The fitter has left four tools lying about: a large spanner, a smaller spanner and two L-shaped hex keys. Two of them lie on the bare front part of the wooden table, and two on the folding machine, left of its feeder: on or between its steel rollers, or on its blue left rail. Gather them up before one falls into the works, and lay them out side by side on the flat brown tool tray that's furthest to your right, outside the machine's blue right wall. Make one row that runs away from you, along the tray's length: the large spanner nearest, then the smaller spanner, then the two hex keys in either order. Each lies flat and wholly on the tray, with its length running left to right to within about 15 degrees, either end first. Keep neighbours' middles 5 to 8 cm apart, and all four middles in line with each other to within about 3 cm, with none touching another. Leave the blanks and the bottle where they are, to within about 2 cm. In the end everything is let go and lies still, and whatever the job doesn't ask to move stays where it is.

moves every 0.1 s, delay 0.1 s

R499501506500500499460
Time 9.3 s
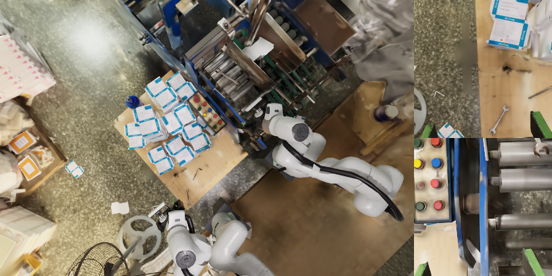C585 R553766300463587532567501574088e678722216 L453767189465589529569503572088e576723102

R497503512500499498460
R495504523501498497460
R493505528501498496460
R493506536501498494464
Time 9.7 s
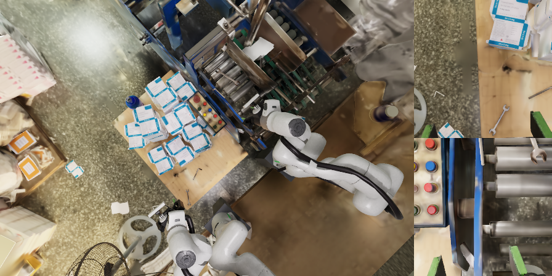C585 R552768306466588532566499575061e673718219 L453767189465589529569503572088e576723102

R491507540501497492473
R489509549502495489482
R488511553503495487491
R487513555504496487500
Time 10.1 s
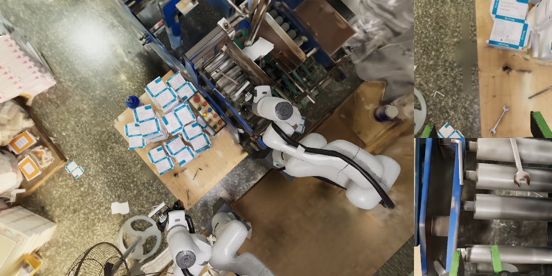C585 R548772323476592532560488579030e658706228 L453767189465589529569503572088e576723102

R487515555504496489500
R488517548503497492500
R490518544502498495500
R492519534
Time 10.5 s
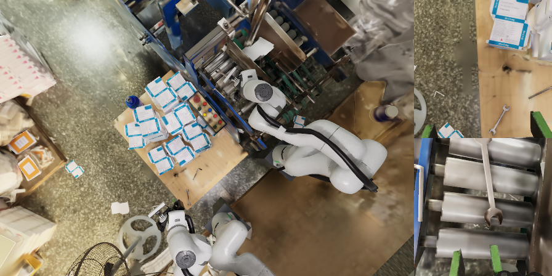C585 R543779344488593536554476581030e640698243 L453767189465589529569503572088e576723102

R493520528
R495520519
R496520514
R497515508
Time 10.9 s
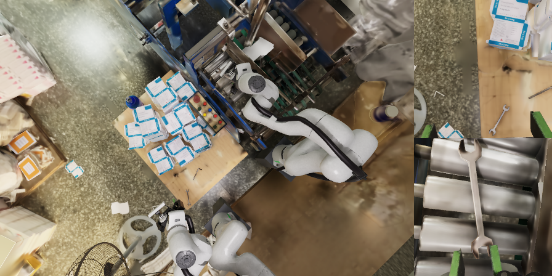C585 R540788354489593536553475581030e631696252 L453767189465589529569503572088e576723102

R498511506
R499504503
R501501502
hold
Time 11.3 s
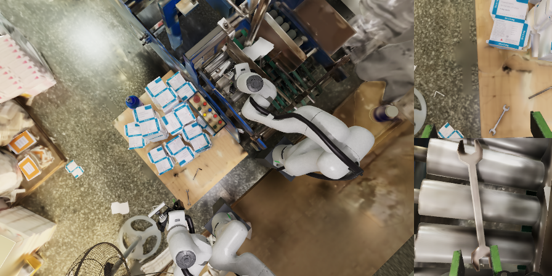C585 R539792356488593536553475581030e629697255 L453767189465589529569503572088e576723102

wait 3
R497503505500501500494
R494507509500501500494
R489512514500500500494
R488514517
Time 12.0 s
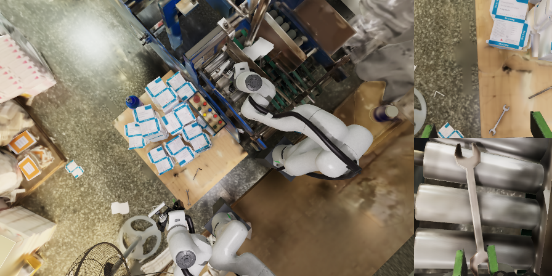C585 R538794358489593536553475581024e627697257 L453767189465589529569503572088e576723102

R490514515
R493514513
R496513508
R497511506
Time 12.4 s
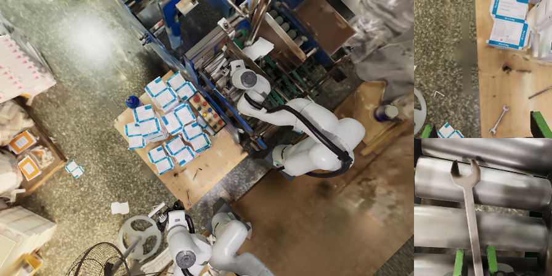C585 R535800363488593536553475581024e621698263 L453767189465589529569503572088e576723102

R498508504
R499505504
R499503503500501500476
R499501502500501500476
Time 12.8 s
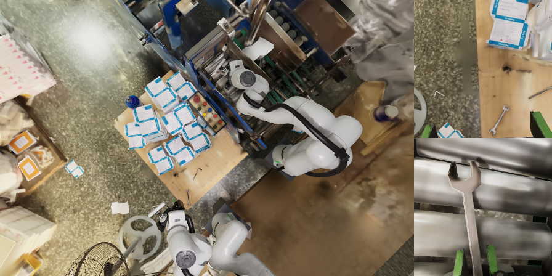C585 R534803364488593536553475581022e619698265 L453767189465589529569503572088e576723102

R499500500500500500480
R499500500500500500489
R499500500500500500490
R499500500500500500490
R499497499
R499493498
R500485496
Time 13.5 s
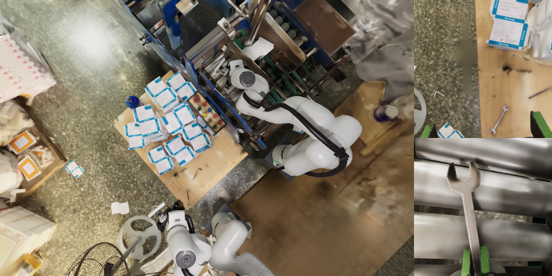C585 R534802364489592536554475581011e619698265 L453767189465589529569503572088e576723102

R500480494
R501476491
R502475489
R503477490
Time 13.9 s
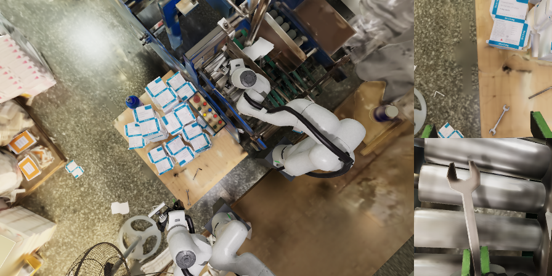C585 R534794362489592537554475580011e622697261 L453767189465589529569503572088e576723102

R503480491
R502491495
R501498498
hold
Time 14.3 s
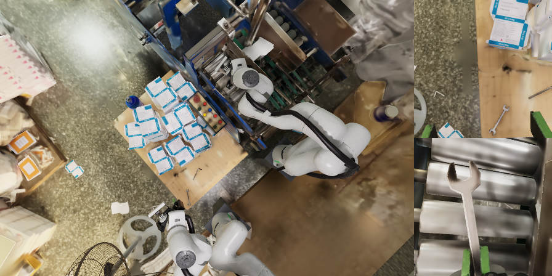C585 R535788359489592537554475580011e626697257 L453767189465589529569503572088e576723102

hold
hold
hold
R501490497
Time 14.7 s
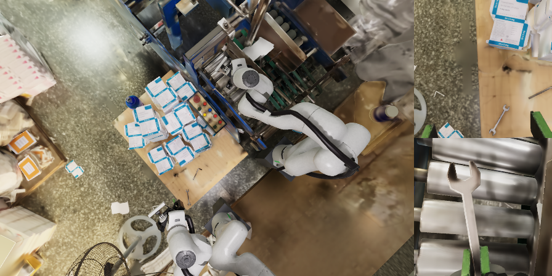C585 R535788359489593536554475580011e626697257 L453767189465589529569503572088e576723102

R502481495
R504469490
R504465487
R505456484499503500490
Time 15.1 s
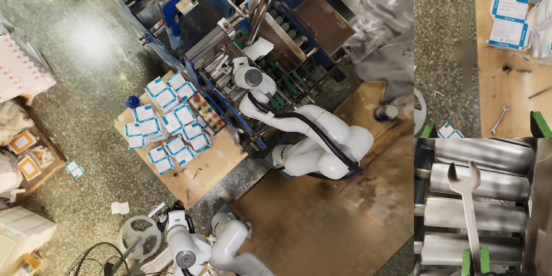C585 R536779357488592537554475580011e629697254 L453767189465589529569503572088e576723102

R507450483499505500490
R515442485499509500490
R521441487499511500490
R532444496499513500490
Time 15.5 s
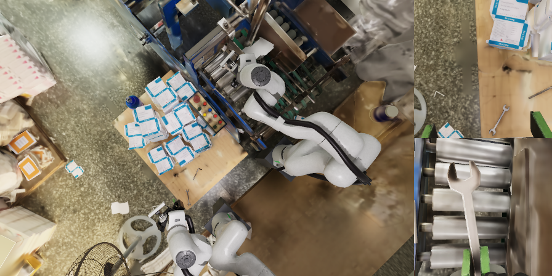C585 R540757351491592537562476575011e635697247 L453767189465589529569503572088e576723102

R539449501498514500490
R550460511498516500490
R553466515499516500490
R557476521499517500490
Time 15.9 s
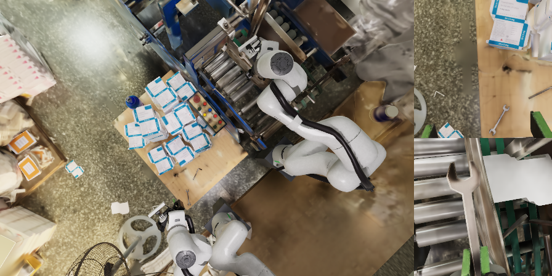C585 R558737354498593536577478561011e639698242 L453767189465589529569503572088e576723102

R558481523499518500490
R560489527499518501490
R559492529500519501490
R558497530500519501490
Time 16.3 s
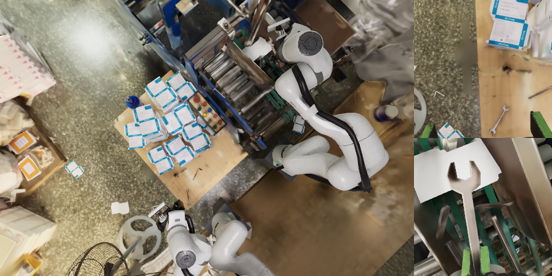C585 R583730364505594535590481538011e640698242 L453767189465589529569503572088e576723102

R557498531499519500490
R558502531499520501490
R558503531500521501490
R558506530500520501490
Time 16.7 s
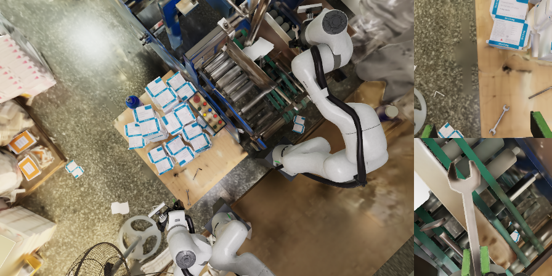C585 R607730377513594531598483510011e638697247 L453767189465589529569503572088e576723102

R557507531500520501490
R557511532500520501490
R556513532500519501490
R555517530500519501490
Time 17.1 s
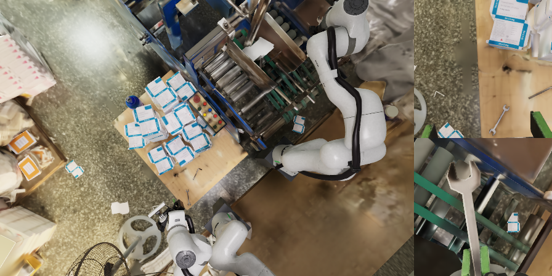C585 R632734390520595526597485481011e635697257 L453767189465589529569503572088e576723102

R554519530501519501490
R552523529501518501490
R551526529501517501490
R550530527500516501490
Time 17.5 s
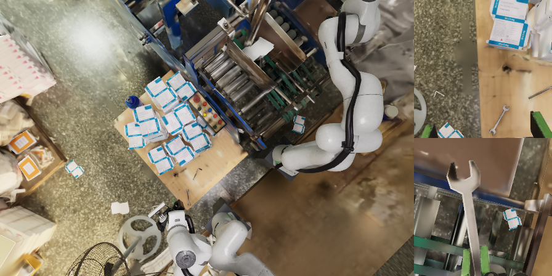C585 R655743402525595521588487455010e633699270 L453767189465589529569503572088e576723102

R550533527501515501490
R544535525501514501490
R541535523501512501490
R534532519500510501490
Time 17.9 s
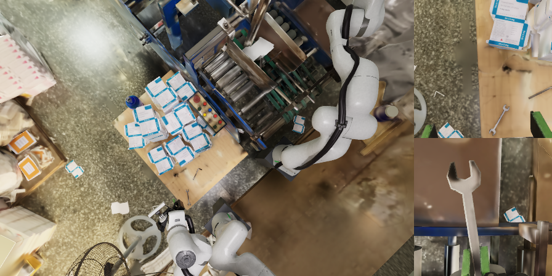C585 R675758413527595516577489437010e633703284 L453767189465589529569503572088e576723102

R531529518501508501490
R525523514501506500490
R521520512500505500490
R515515508500504500490
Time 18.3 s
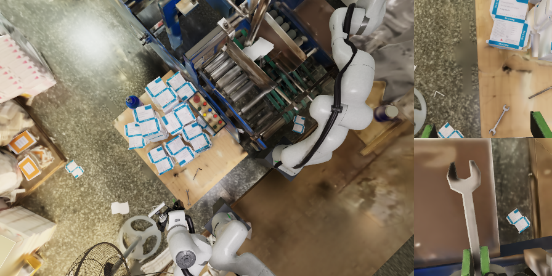C585 R688770420528595513569490429010e634709295 L453767189465589529569503572088e576723102

R512511507500503500490
R506504503
R501501502
R499499500
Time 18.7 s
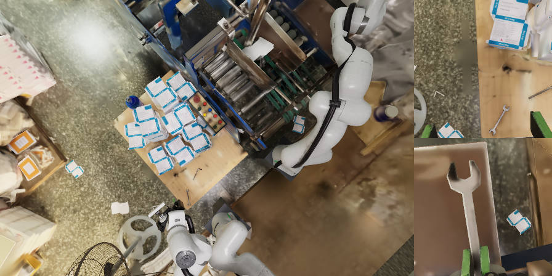C585 R692774422528595512567490427010e634711299 L453767189465589529569503572088e576723102

hold
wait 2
R502506499
R503513499
R506523500
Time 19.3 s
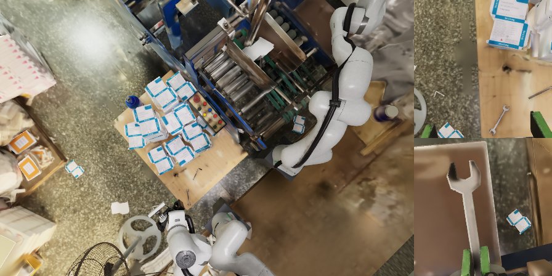C585 R692775421528595512567489426010e634711300 L453767189465589529569503572088e576723102

R507529500
R508534500
R508536500
R508533500
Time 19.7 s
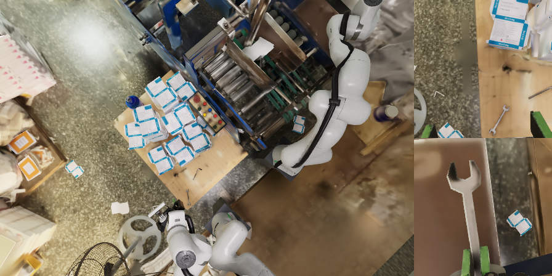C585 R695788421528595512567489426010e635712301 L453767189465589529569503572088e576723102

R508530501
R506524502
R506522502
R505518502
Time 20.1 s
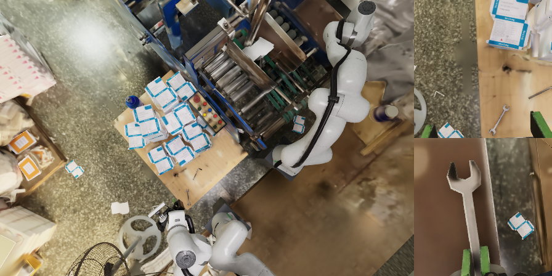C585 R698800421529595512567489426010e635715304 L453767189465589529569503572088e576723102

R504515502
R502509503
R501507503
R501503502501500500519
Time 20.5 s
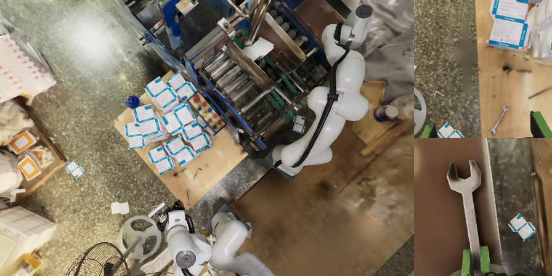C585 R699805421529595512567489426010e636716306 L453767189465589529569503572088e576723102

R501501501501500500519
R500501500500500500519
R499501499500500501510
hold
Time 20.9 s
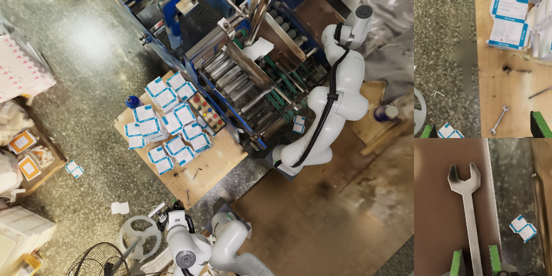C585 R700805422529595513567490426029e636716306 L453767189465589529569503572088e576723102

hold
hold
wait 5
R499493499 L499494498
R498486498 L498487496
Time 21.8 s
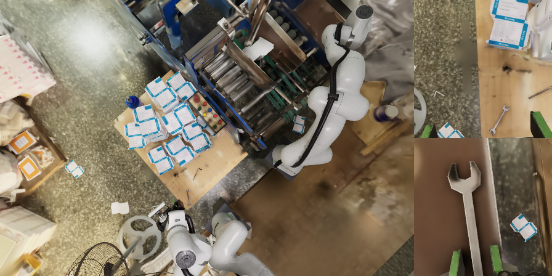C585 R699805422528595513567490426030e636716305 L453767189465589530569503572088e576723102

R493475495 L496478492
R490470493 L495473489
R483463489499497499500 L495472489
R479459485499494499500 L495474490
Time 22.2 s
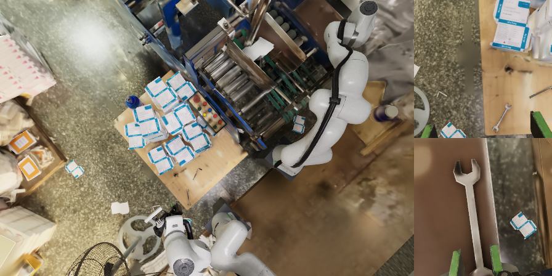C585 R696795420527595513568491427030e635712300 L452757185464589530569503572088e575722102

R471454480500491500500 L496480493
R467452478500489500500 L496484494
R464452477499488500500 L498493497
R463453477499487500500 L499498498
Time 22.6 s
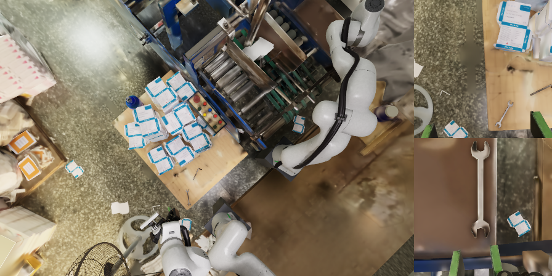C585 R684775413525595518578491438030e634704285 L450750183465589530569503572088e574721103

R462454477500486500500
R461455475500485500500
R458460473500484500500
R456463472499483500500
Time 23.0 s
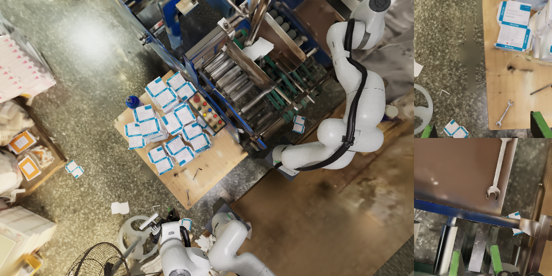C585 R667755403520595523590492457030e635698268 L450749183465589530569503572088e574721103

R454469469500482500500
R452472467500482500500
R450478465500481500500
R450482465499481500500
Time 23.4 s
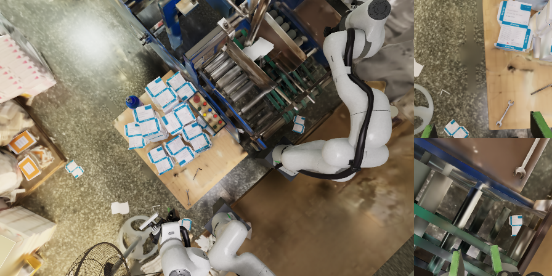C585 R646741390512595528598492484030e638697252 L450749183465589530569503572088e574721103

R449487465499480500500
R448490463500479501500
R447494462500478501500
R448496461499478501500
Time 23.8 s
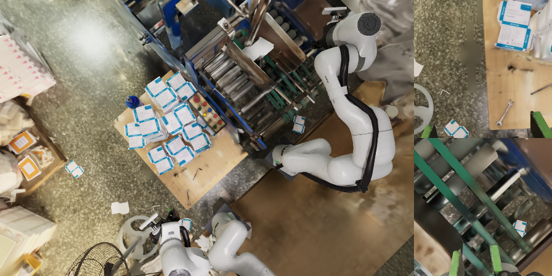C585 R624735375503595531599492515030e643699239 L450749183465589529569503572088e574721103

R447499462499478501500
R447501463499478501500
R449505461499477501500
R449506460499477501500
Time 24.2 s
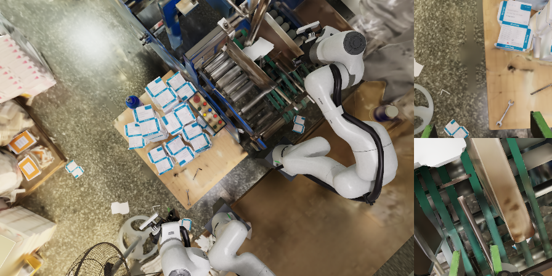C585 R601734358492595529588493548030e649702231 L450749183465589529569503572088e574721103

R450507459499477501500
R451508457499476501500
R453511457499476501500
R453512457499476501500
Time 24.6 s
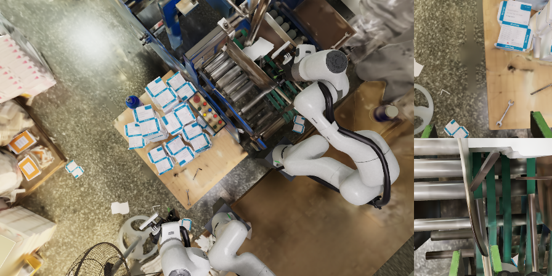C585 R580737340482595524565494576030e656705228 L450749183465589529569503572088e574721103

R453514457499476501500
R454515456499476501500
R456516456499476501500
R456517455499475501500
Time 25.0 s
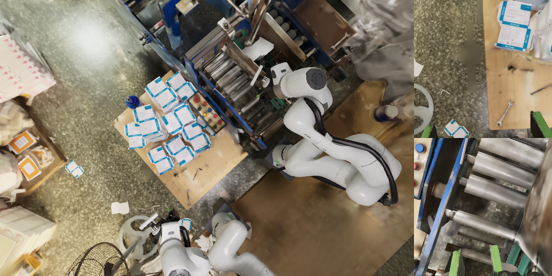C585 R560743321474596514533495594030e662706230 L450749183465589529569503572088e574721103

R457519455499475501500
R457520455499476500500
R458521455499476500500
R458522454498476500500
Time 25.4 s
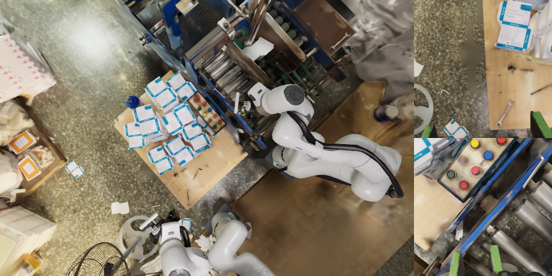C585 R543751301471596503496495600030e663705236 L450749183465589529569503572088e574721103

R460523455498477501500
R460523454499477500500
R460524453499477500500
R459524453499477500500
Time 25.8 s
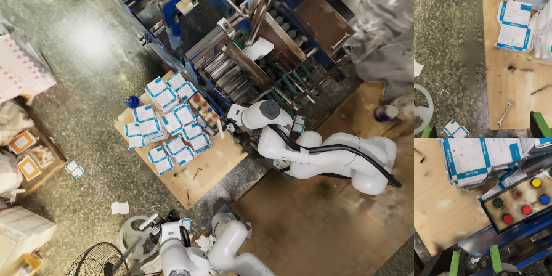C585 R527761280472596492461496592030e658702244 L450749183465589529569503572088e574721103

R460524455498477500500
R461524454498477499500
R461525454499478499500
R461526454499479500500
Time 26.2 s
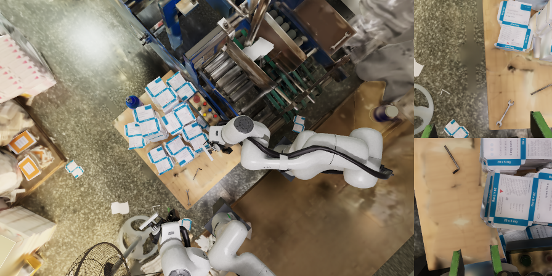C585 R511772260477596482431498573030e644698250 L450749183465589529569503572088e574721103

R463527453499480500500
R464528453499480500500
R464530453499480499500
R465532453499481499500
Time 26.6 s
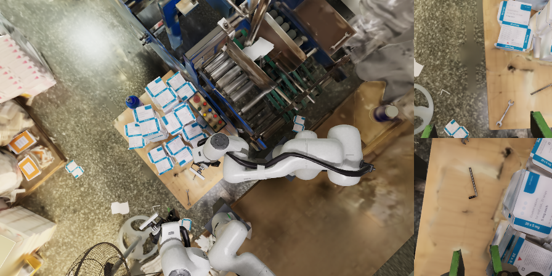C585 R497784240484596475412498548030e625697252 L450749183465589529569503572088e574721103

R468534455499482499500
R471536454499483500500
R474539455499484500500
R476542456500484499500
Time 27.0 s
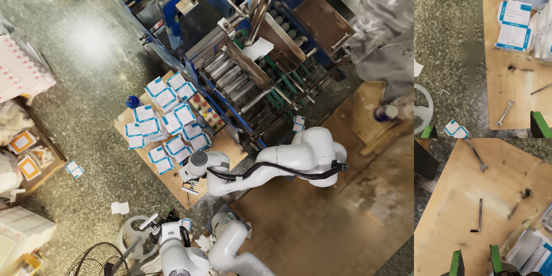C585 R485799220492596471402499522030e604701250 L450749183465589529569503572088e574721103

R480546458500485499500
R481548460500485500500
R483551464500486500500
R483552467500488499500
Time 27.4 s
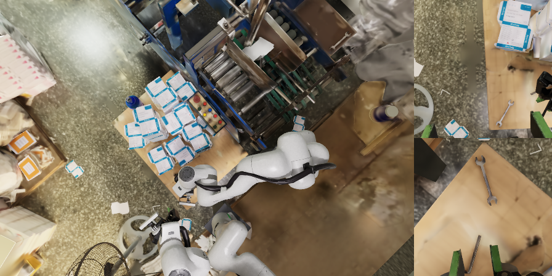C585 R478819202500595470400499499030e586710246 L450749183465589529569503572088e574721103

R484552473500490499500
R485550478501491500500
R489544486501495500500
R491540489
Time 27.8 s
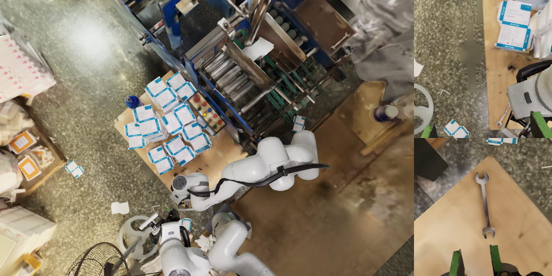C585 R473840191505595471401500485030e571723243 L450749183465589529569503572088e574721103

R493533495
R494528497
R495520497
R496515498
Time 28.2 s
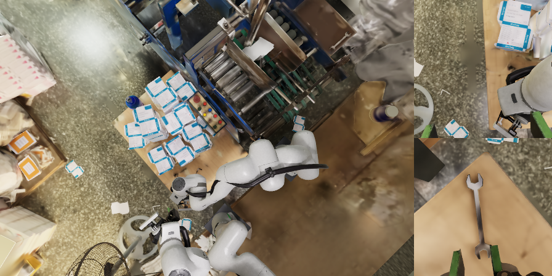C585 R471853189505595471401500484030e565731241 L450749183465589529569503572088e574721103

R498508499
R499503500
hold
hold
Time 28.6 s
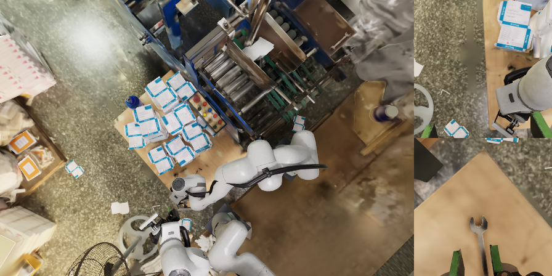C585 R470856188505595471401500484030e564733241 L450749183465589529569503572088e574721103

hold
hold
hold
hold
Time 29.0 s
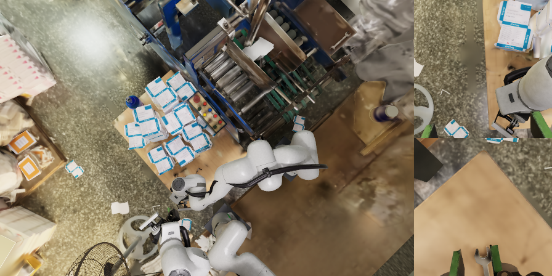C585 R470856188505595471401500484030e564733241 L450749183465589529569503572088e574721103

R498501506
R496501511501500500500
R494500519502499501500
R494500522503497501500
